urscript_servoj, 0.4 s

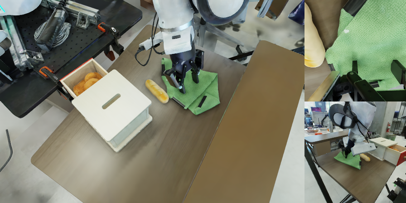R joints 20 63 3 -70 145 208 -123, 670 161 16, 43 -7 -90, 14 99 -1, 57. Camera 803 -166 558, -30 34 -89, 75 67 0
servoj([0.3482, 1.0997, 0.0553, -1.2235, 2.5315, 3.6361, -2.1494])
rq_move(90)

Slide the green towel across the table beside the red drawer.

servoj([0.3545, 1.1724, 0.0232, -1.1400, 2.5241, 3.6191, -2.1047])
rq_move(92)
